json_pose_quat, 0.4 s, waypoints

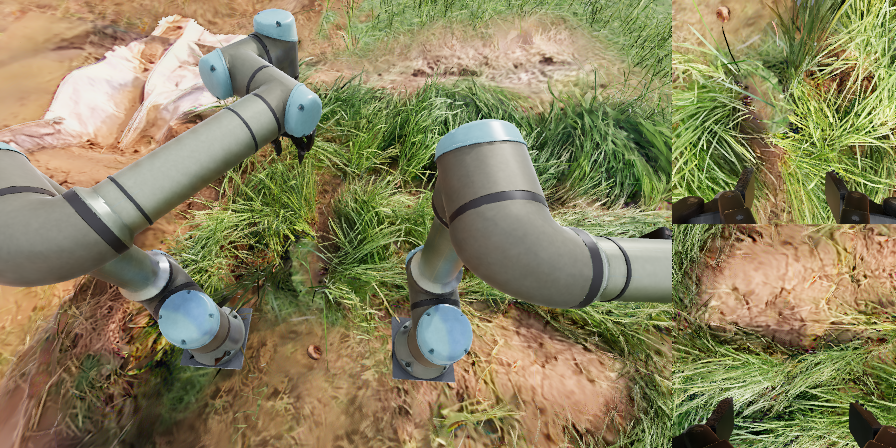R 157 -725 479, -1 0 -100, 26 97 0, 87. L 404 98 477, -13 0 -99, 29 96 -4, 57. Camera -152 -41 1142, 48 1 -88, 6 -100 1
{"right": {"position": [0.157, -0.725, 0.479], "rotation": [0.003, -0.129, -0.992, 0.000], "gripper": 0.087}, "left": {"position": [0.404, 0.098, 0.477], "rotation": [0.067, -0.149, -0.986, 0.008], "gripper": 0.057}}

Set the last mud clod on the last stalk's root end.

{"right": {"position": [0.157, -0.724, 0.479], "rotation": [-0.001, -0.128, -0.992, 0.000], "gripper": 0.088}, "left": {"position": [0.298, 0.031, 0.457], "rotation": [0.056, -0.295, -0.954, -0.017], "gripper": 0.058}}
